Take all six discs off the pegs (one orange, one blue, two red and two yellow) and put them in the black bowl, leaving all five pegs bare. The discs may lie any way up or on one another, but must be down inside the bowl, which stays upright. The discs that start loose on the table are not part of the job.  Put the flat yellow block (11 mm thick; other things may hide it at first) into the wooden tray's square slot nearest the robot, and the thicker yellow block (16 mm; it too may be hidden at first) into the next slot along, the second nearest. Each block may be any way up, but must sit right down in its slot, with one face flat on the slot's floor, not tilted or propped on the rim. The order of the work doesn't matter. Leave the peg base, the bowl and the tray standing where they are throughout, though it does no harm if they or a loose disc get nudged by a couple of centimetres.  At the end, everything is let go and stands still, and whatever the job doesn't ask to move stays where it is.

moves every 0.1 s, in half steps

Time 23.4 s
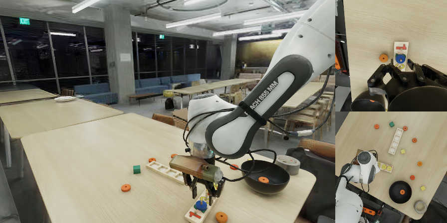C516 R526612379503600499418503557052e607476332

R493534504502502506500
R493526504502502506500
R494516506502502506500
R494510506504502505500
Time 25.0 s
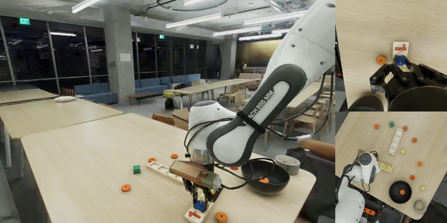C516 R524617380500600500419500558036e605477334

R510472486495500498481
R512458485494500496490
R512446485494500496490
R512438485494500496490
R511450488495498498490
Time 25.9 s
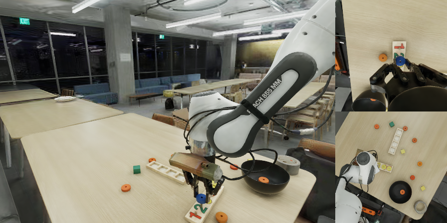C516 R525610379501600500419501559036e609475330

R509488489493498498490
R504488492
R501488497
R501492497
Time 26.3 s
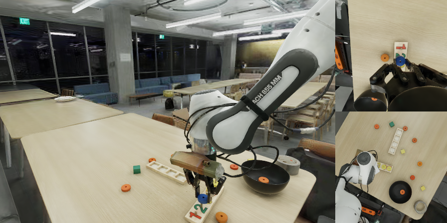C516 R526608378502600498419502558036e610474330

hold
hold
R499502504
R499502504
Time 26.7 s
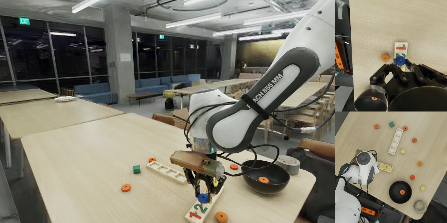C516 R526608378502600498418502558036e610474329

R499502504
R499502503
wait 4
R511484507
R526466514
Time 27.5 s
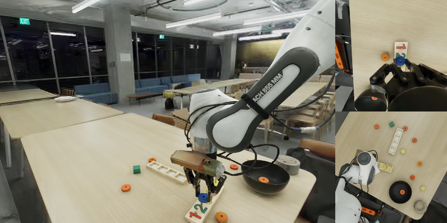C516 R527608378502600498418503558036e611474329

R551458525
R572454532
R575462527
R586472523
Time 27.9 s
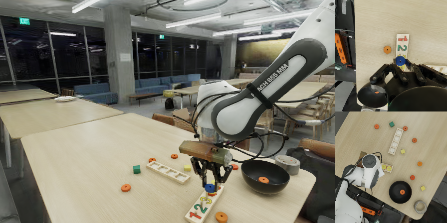C516 R534602384502600497419503558036e615472327

R592478521
R600482525
R580486517
R580484519503500503490
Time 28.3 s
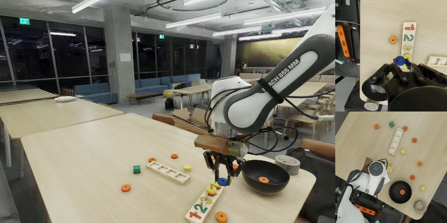C516 R546600389502600497419503558036e621471323

R582484518
R593484523
R576486518
R577486520
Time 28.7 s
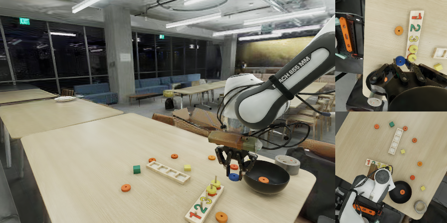C516 R557599393502600498419503558036e626470320

R579488521
R589488526
R575490521
R577492522505500502490
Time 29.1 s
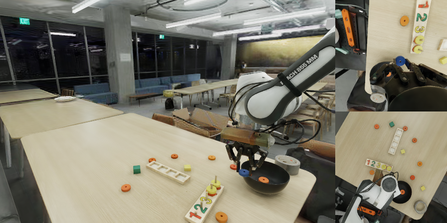C516 R567598398501600497419502558036e630469318

R582496523
R582498523
R579512526506498500490
R572524526506498500490
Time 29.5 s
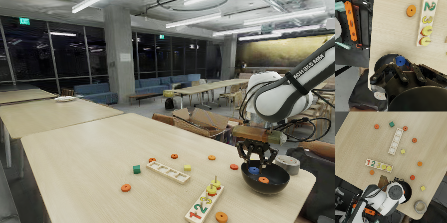C516 R578599401500600497419502559036e632469317

R560548522507498502490
R547562520509498501490
R537570517508498499490
R529566517506498500490
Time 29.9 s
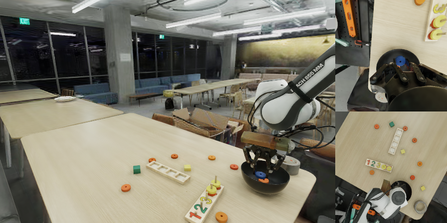C516 R585606403500600498419501559036e632469320

R518548515506496498490
R514540516506498500490
R509534514506498500490
R511532513506498500490
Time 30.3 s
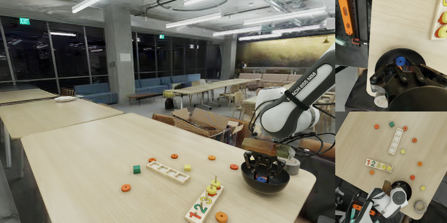C516 R586611404500600498419501559036e629470324

R510530511506498500490
R510528511
R510526509
R510526509
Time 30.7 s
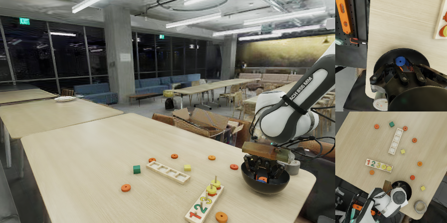C516 R587615404500600498419502558036e627470327

R510524509
R508518510
R507514508
R507508508
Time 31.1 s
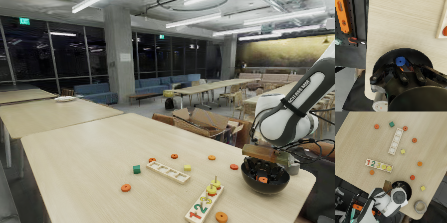C516 R587617404501600498419502558036e626471328

R505506509
R505504509
R505504509
R506504506504498501514
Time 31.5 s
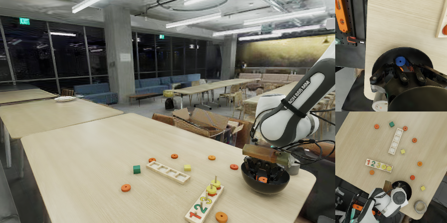C516 R587617405500600499419500558036e626471329

R505504502502498499509
R502502499502498499509
hold
hold
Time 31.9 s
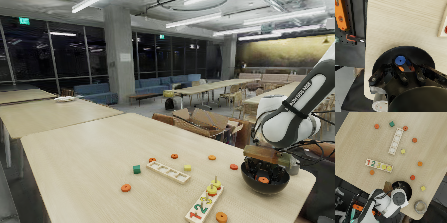C516 R588617405500600500418500558044e626471329

hold
hold
hold
hold
hold
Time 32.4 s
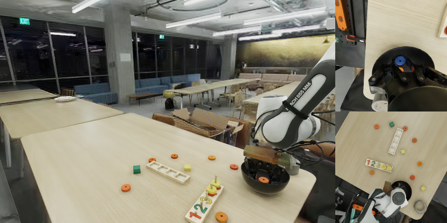C516 R588618405500600500418500557044e626471329

hold
hold
R496474499500502500507
R491450499500502500507
R482418496500502500505
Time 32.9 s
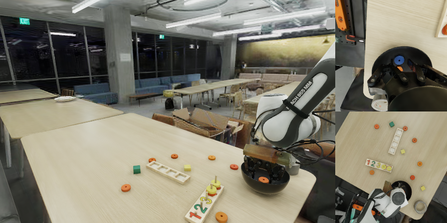C516 R587615406500600501418499557052e627471327

R474392492
R462394488
R457406485
R438436481
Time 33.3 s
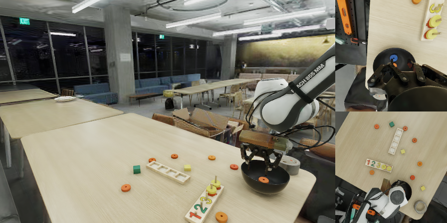C516 R581602405499600502418498557052e632469319

R425460477
R432478481494502496500
R424488482494502496500
R416494484492502496500
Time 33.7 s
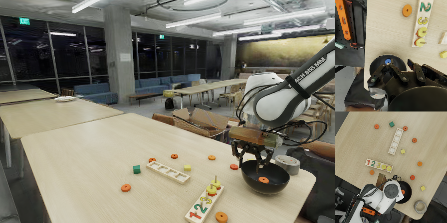C516 R571598402499600503418497557052e631469318

R408498485493502498500
R401502483493502498500
R397502483493502498500
R397502483490504497500
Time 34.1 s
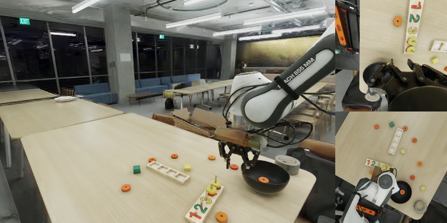C516 R558598400499600504418497557052e627470321

R401504483490504497500
R413504486490504497500
R426506487490502497500
R437506490490502497500
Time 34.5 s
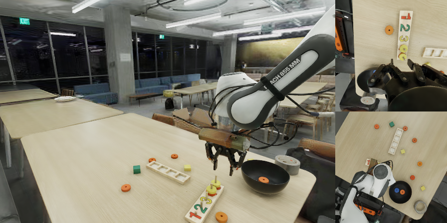C516 R546598398499600504418497557052e622471324

R452506491491502499500
R461508490491504499500
R466510488493504498500
R468512488493504498500
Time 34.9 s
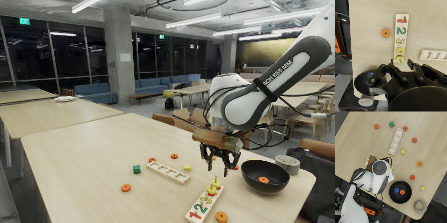C516 R542599398499600503418497557052e619471327

R468512488493502498500
R469512490493502498500
R470512491493502498500
R472512493493502498500
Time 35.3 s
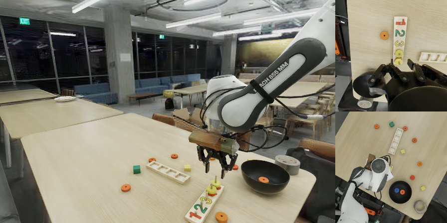C516 R539600397499600503418498557052e617472328

R477508493493502498500
R481506494493502498500
R484504495495502498500
R487504494495502498500
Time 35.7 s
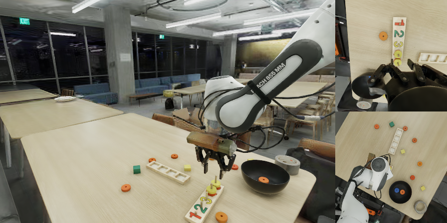C516 R538600397499600503418498557052e616472329

R487504492495502498500
R489504493495502498500
R491504492495502498500
R494502496
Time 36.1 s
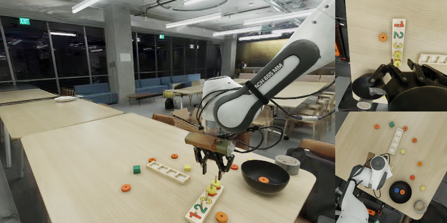C516 R537601397500600502418499558052e615473329

hold
hold
hold
hold
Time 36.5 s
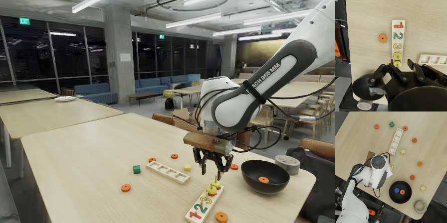C516 R536601396501600500419500558052e615473330

hold
hold
hold
hold
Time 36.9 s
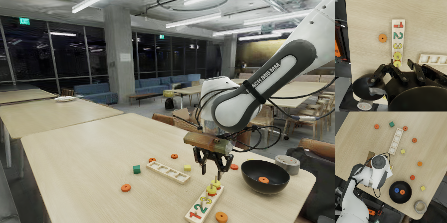C516 R536601397500600500419500558052e615473330

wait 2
R502514499
R502528499
R503540497
R501552497
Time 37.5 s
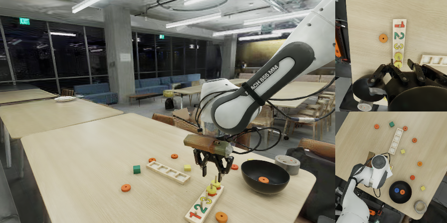C516 R537603396502600499419502558052e614474331

R498564501
R497574503
R498568505
R498558507
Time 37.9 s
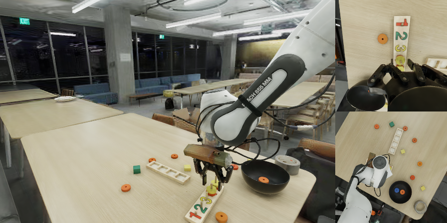C516 R537612395501600498419502558052e610475335

R498540507505498502500
R499528509505498502500
R499516509506498504500
R499510509506498504500
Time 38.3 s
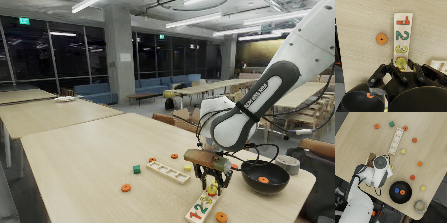C516 R537616395501600498419502558052e608477337

R501508508505498502500
R501508508505498502500
R500508506505498502500
R500508506505498502500
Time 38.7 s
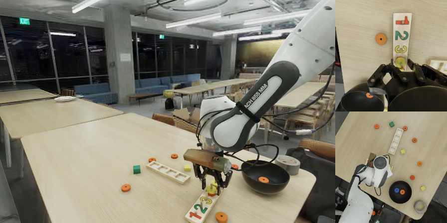C516 R537616395501600498419502558052e608477337

R502508506
R504506505
R503502503502498499465
R503500501502498499465
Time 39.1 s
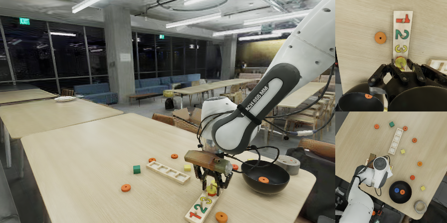C516 R537617396500600499418500558043e608477337

R500498500502498499468
R500500500500500500478
R502492495499500498480
R508486491497500497480
R507474489497500497480
R509460489
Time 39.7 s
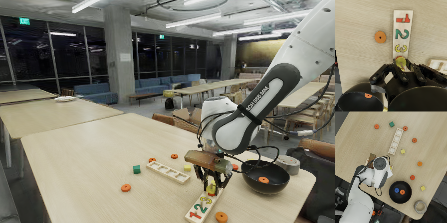C516 R537616396500600500418500557037e608477337

R511448488
R508440487
R508438487
R506440487495500498490
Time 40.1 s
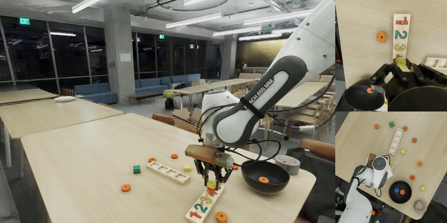C516 R537611397500600501418500557037e611475334

R506442485495500498490
R504442486495500498490
R502454487493500498490
R501466485493500498490
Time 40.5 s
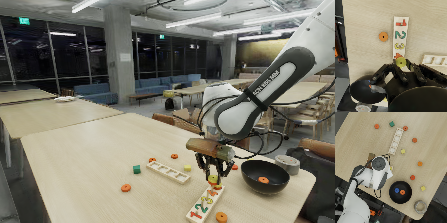C516 R538605396501600501418500557037e614474331

R499476485493500498490
R497482486493500498490
R497484486493500498490
R497484486493500498490
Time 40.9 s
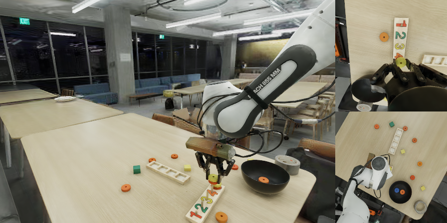C516 R538604396501600500418501557037e614473330

R497486491
R498490494
R499494498
hold
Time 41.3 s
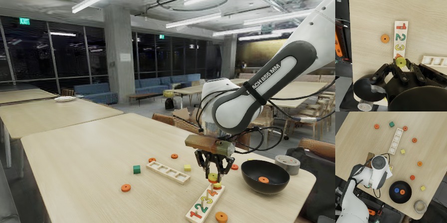C516 R538602395502600498418502557037e615473330

hold
hold
hold
R519490506
R539476514
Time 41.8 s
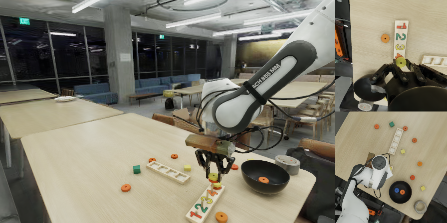C516 R539602395502600498418503557037e615473330

R565476522
R585478526
R595488524
R603496522
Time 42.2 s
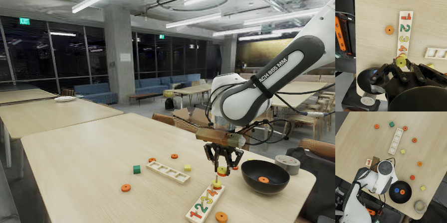C516 R549599400502600498418503557037e620472327

R605500521503500503490
R603502522
R580500517
R577502520506500504490
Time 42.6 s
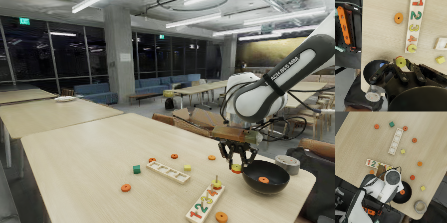C516 R563599404502600496418504557037e625470325

R577504522506500504490
R588506529508500504490
R572506526508500504490
R575514527508500504490
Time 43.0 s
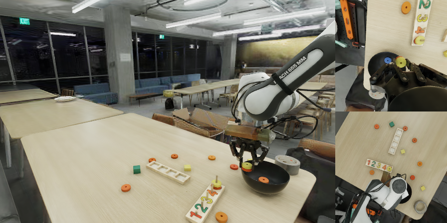C516 R574599407502600496418504558037e628470324

R577522528510500503490
R577526528510500503490
R577538528509498501490
R570542527509498501490
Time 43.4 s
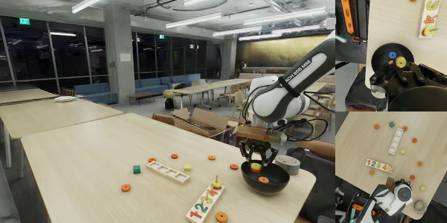C516 R584603410500600496419502558037e630470324

R561544523509498501490
R552544522508498499490
R537536521508498499490
R527536518508498499490
